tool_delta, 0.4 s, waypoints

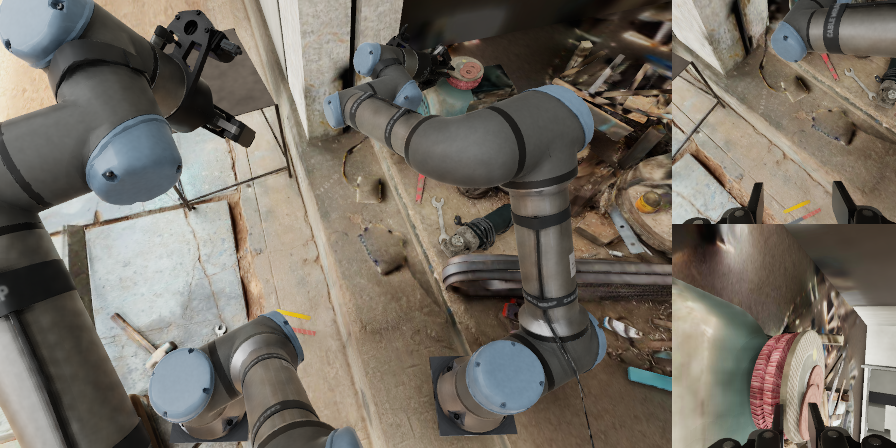R 313 766 953, 79 45 42, 40 -89 21, 20. L -158 471 446, 28 87 41, 83 -1 -55, 51. Camera 1051, 0 86 51, 100 0 0

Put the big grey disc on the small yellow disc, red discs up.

R500496453500500500501 L500500500500500500499
